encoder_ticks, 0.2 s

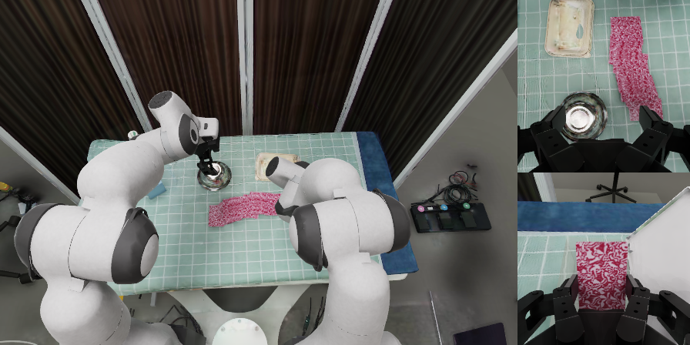R joints 12 27 -2 -125 -57 122 96, 503 -306 61, -3 -74 -67, -100 -4 8, 53. L joints -13 10 7 -123 -29 132 54, 561 124 202, 2 -35 -94, -100 -8 1, 85. Camera -17 -49 1189, 49 2 -87, 8 -100 2
2183,2355,2031,624,1396,3434,3143,53,1896,2157,2127,650,1718,3555,2657,85

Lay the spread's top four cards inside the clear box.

2185,2364,2029,630,1390,3435,3151,63,1896,2157,2127,650,1718,3555,2657,85
